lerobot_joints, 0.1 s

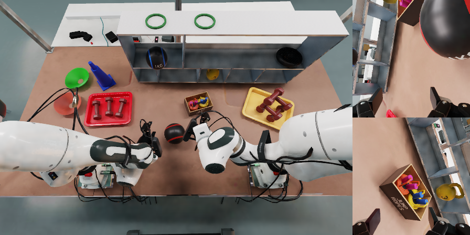R joints 32 -3 50 -147 -71 127 67, 222 -106 192, 79 3 -62, 59 -35 73, 78. L joints -48 -1 -43 -162 90 123 -83, 189 173 139, 83 -19 -52, -55 -16 -82, 78. Camera -46 20 935, 35 1 -94, 0 -100 -1
{"right_j1.pos": 31.6, "right_j2.pos": -3.3, "right_j3.pos": 49.6, "right_j4.pos": -147.1, "right_j5.pos": -70.8, "right_j6.pos": 127.2, "right_j7.pos": 67.3, "right_grip.pos": 89, "left_j1.pos": -47.6, "left_j2.pos": -1.3, "left_j3.pos": -42.8, "left_j4.pos": -161.7, "left_j5.pos": 90.3, "left_j6.pos": 122.8, "left_j7.pos": -82.7, "left_grip.pos": 89}

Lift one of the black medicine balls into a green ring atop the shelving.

{"right_j1.pos": 35.1, "right_j2.pos": 1.5, "right_j3.pos": 53.2, "right_j4.pos": -150.9, "right_j5.pos": -84.1, "right_j6.pos": 131.4, "right_j7.pos": 75.3, "right_grip.pos": 88, "left_j1.pos": -51.4, "left_j2.pos": 2.7, "left_j3.pos": -46.5, "left_j4.pos": -165.6, "left_j5.pos": 103.5, "left_j6.pos": 122.6, "left_j7.pos": -92.7, "left_grip.pos": 89}
